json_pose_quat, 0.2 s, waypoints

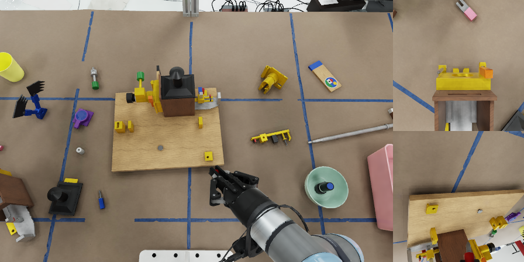R 305 -70 186, 65 48 -58, -34 87 35, 13. L 264 525 152, -6 -4 -100, 58 -81 0, 88. Camera 187 -18 796, 35 -1 -94, 0 -100 1
{"right": {"position": [0.305, -0.070, 0.186], "rotation": [0.393, -0.089, 0.885, 0.235], "gripper": 0.013}, "left": {"position": [0.264, 0.525, 0.152], "rotation": [0.012, 0.952, 0.305, -0.034], "gripper": 0.088}}

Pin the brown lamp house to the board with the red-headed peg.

{"right": {"position": [0.305, -0.071, 0.186], "gripper": 0.000}, "left": {"position": [0.264, 0.526, 0.130], "gripper": 0.087}}
